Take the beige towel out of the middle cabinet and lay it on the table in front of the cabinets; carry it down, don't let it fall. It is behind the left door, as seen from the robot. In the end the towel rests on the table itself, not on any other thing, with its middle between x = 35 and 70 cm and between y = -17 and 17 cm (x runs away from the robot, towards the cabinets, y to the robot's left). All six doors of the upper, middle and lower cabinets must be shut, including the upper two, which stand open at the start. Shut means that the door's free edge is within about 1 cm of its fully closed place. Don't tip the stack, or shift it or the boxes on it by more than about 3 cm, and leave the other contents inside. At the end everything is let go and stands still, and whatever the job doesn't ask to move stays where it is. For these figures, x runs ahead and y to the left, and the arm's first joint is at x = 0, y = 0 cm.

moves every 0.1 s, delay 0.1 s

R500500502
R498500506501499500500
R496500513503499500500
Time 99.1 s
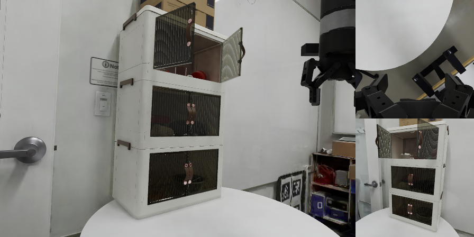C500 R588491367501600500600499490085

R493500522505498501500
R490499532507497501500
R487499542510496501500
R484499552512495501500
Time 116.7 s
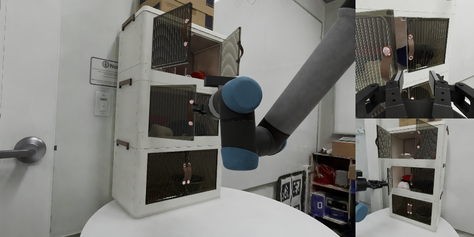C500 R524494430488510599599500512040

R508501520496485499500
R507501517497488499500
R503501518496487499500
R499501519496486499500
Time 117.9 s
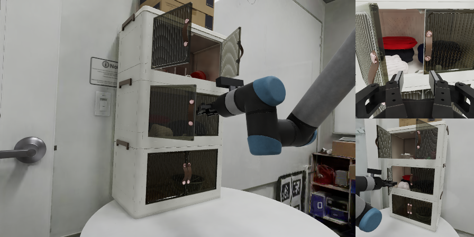C500 R522494443455518588589500545040

R485500490499494499500
R484500486499494499500
R484500484498495499500
R483500482498495499500
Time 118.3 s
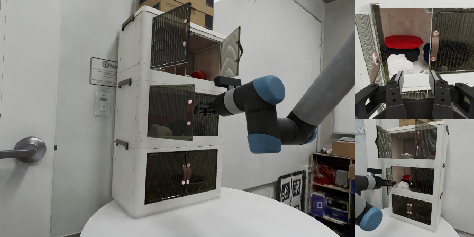C500 R520494442451519585587500550040

R481500481498495499500
R479500480498494499500
R480501480499494499500
R480501479499495499500
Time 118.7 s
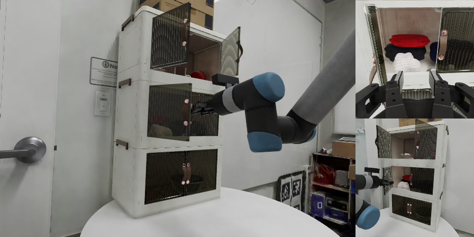C500 R516494438448521583585500553040

R483502481499495499500
R483502482499496499500
R482502483498496499500
R481501483498496499500
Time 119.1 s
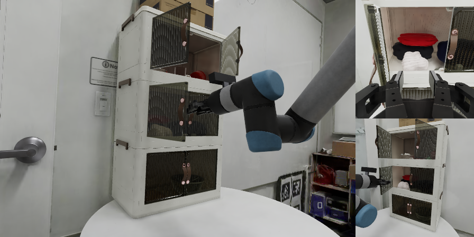C500 R512494433445522581583500556040

R480501482498496499500
R480501482498496499500
R484500486
R490500486
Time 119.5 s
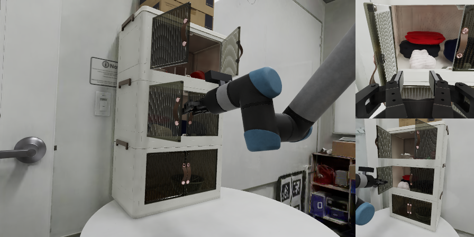C500 R508494429443523579581500559040

R495500486
R503499489
R509500492499499499500
R513500495
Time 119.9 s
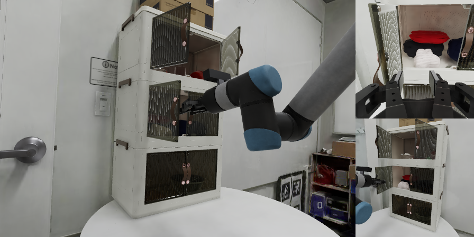C500 R506494426442524578580500560040

R515500498498499499500
R516500499
R513501500
R513501500498499499500
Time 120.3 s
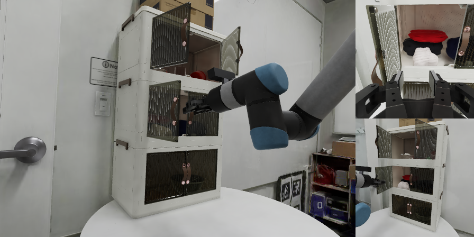C500 R510494425441525577580500561040

R512501501
R511501501
R511501501
R510501501
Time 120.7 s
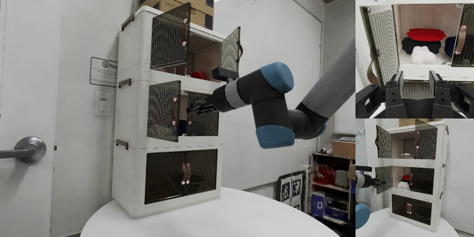C500 R512494426441526576579500561040

R509501501499500499500
R508501501
R507501500
R507502500
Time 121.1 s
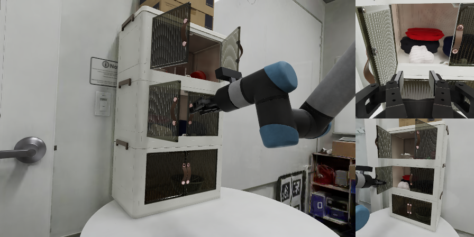C500 R515494426441527576579500561040

R506502500
R505502500
R505501501
R505501501499500499500
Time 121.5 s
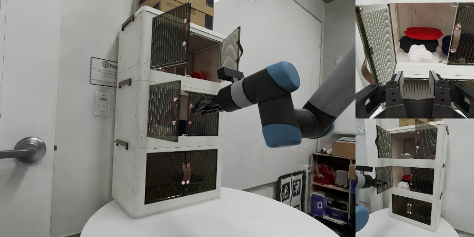C500 R516494426441527576579500561040

R505501501
R504501500
R504501500
R504501500
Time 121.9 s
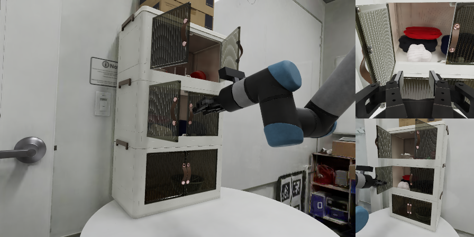C500 R517494426441528576579500561040

R504501500
R504501500
R504501501
R504501501
